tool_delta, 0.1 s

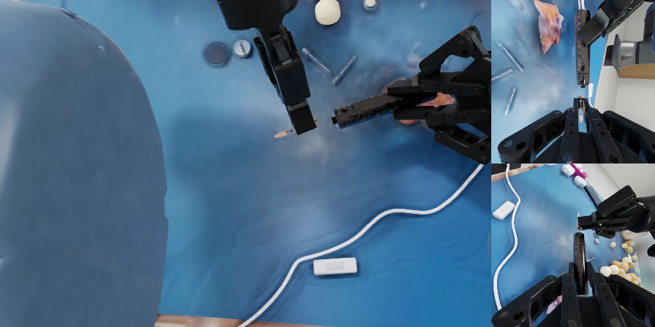R 119 647 251, -75 62 22, -25 -58 78, 24. L 12 648 233, 31 64 -70, 18 -76 -62, 10. Camera 723, -7 96 27, 100 7 0

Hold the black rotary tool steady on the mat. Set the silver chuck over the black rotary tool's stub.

R498502500496500497476 L509500500495501497490
